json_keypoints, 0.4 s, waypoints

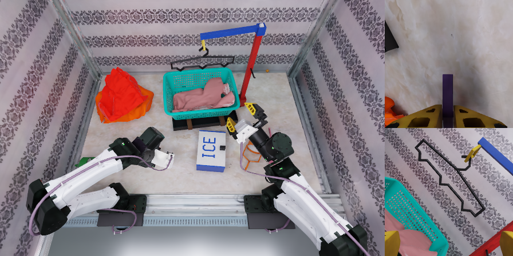R 257 -156 317, 83 54 14, 29 -63 72, 75. L 179 162 135, 39 -14 -91, -86 28 -42, 7. Camera -164 -4 945, 50 2 -87, 0 -100 -2
{"right": {"points": [157.6, -221.1, 300.0, 243.5, -126.3, 283.1, 270.6, -186.1, 351.6]}, "left": {"points": [131.4, 179.5, 243.9, 167.1, 166.2, 129.4, 190.3, 158.6, 140.6]}}

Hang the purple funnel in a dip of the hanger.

{"right": {"points": [157.6, -221.0, 300.2, 243.5, -126.2, 282.9, 270.7, -186.2, 351.7]}, "left": {"points": [149.2, 162.1, 283.0, 210.2, 130.4, 184.1, 226.5, 132.8, 195.5]}}
